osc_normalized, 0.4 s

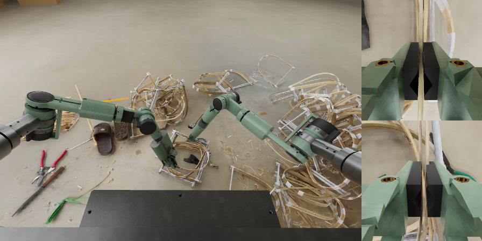R 661 -57 116, 16 29 -94, 86 -51 -1, 4. L 502 34 116, -14 -31 -94, -91 41 1, 4. Base. Camera 106 -1 899, 66 0 -75, 0 -100 0

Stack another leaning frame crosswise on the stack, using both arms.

[-0.002, 0.005, 0.002, 0.000, 0.001, 0.012, -0.14, 0.000, 0.000, 0.000, -0.002, -0.005, -0.010, -0.14, 0.000, 0.000, 0.000]
